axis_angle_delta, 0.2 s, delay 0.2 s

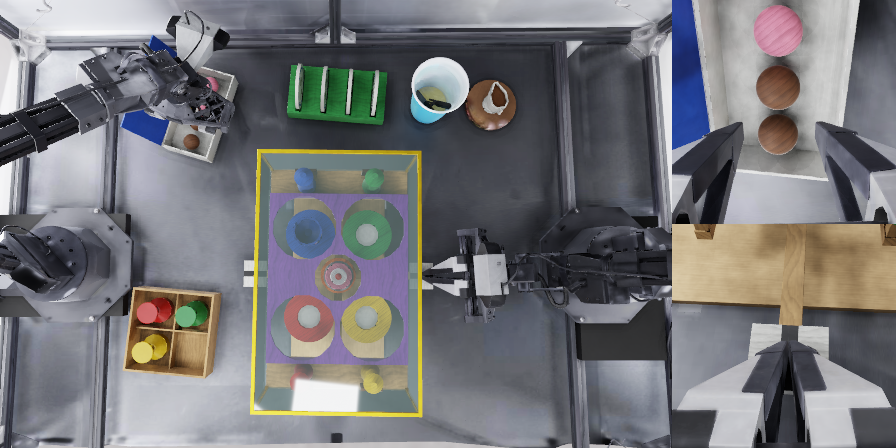R -20 -157 62, -6 84 -53, 100 6 0, 0. L 258 252 71, 4 16 -99, -27 -95 -16, 40. Camera -2 -7 865, 9 1 -100, 0 -100 -1

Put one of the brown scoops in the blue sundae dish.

right position: 0.0 0.0 0.0
left position: 0.8 0.5 -3.6; rotation: 0.21 0.83 -0.51 0.2; gripper: 4.0
